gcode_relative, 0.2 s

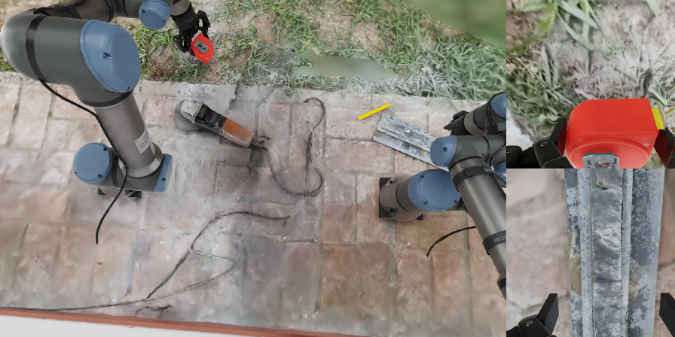R 194 -586 70, 0 -1 -100, -94 34 0, 88. L 482 256 59, -17 -25 -95, 83 -56 0, 74. Camera -171 22 1122, 21 1 -98, 8 -100 1

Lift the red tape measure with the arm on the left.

T2 G91 G1 X17.1 Y-41.6 Z9.0 A-1.9 B-0.7 C7.2 S34.1
